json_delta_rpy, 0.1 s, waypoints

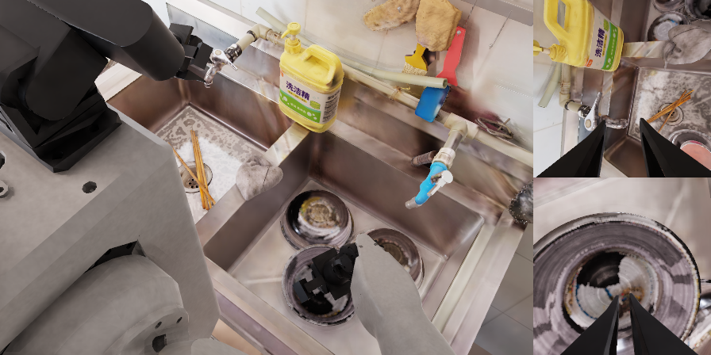R 383 -153 62, -12 28 -95, 40 89 21, 13. L 481 242 448, 55 -30 -78, -84 -14 -53, 39. Camera 17 -264 1041, 45 33 -83, 60 -80 0

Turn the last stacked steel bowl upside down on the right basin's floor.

{"right": {"position": {"x": 18.8, "y": 31.4, "z": 29.0}, "rotation": {"roll": 1.2, "pitch": -1.1, "yaw": -1.4}, "grip": 0.34}, "left": {"position": {"x": -0.5, "y": -0.5, "z": -0.4}, "rotation": {"roll": -0.1, "pitch": 0.0, "yaw": -0.4}, "grip": 0.45}}
